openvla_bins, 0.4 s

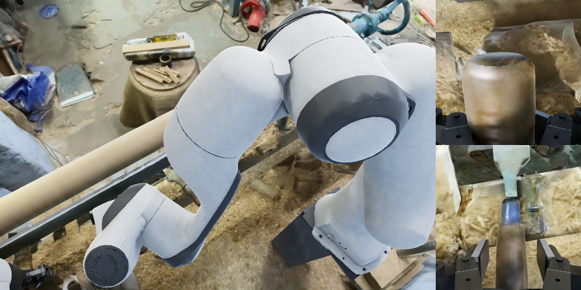R -232 215 791, -17 7 98, 92 -36 18, 42. L -434 328 699, 0 44 90, -90 40 -19, 0. Camera 865, -1 -44 -90

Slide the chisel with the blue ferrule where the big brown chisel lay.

128 127 128 128 129 128 127 128 128 128 129 128 128 0
